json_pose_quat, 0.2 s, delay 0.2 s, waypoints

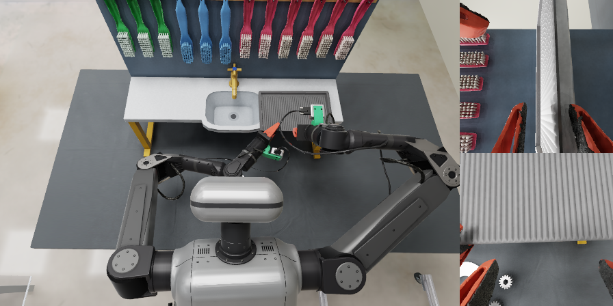R 429 -254 343, 58 -1 -81, -3 -100 -1, 79. L 473 -158 297, 73 -68 0, 0 0 -100, 33. Camera -17 24 1172, 41 -2 -91, -2 -100 1
{"right": {"position": [0.429, -0.254, 0.343], "rotation": [0.002, 0.952, -0.015, 0.306], "gripper": 0.079}, "left": {"position": [0.473, -0.158, 0.297], "rotation": [0.284, -0.283, 0.646, -0.649], "gripper": 0.033}}

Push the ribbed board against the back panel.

{"right": {"position": [0.430, -0.240, 0.299], "rotation": [0.001, 0.952, -0.011, 0.307], "gripper": 0.080}, "left": {"position": [0.438, -0.120, 0.295], "rotation": [0.287, -0.288, 0.647, -0.645], "gripper": 0.035}}
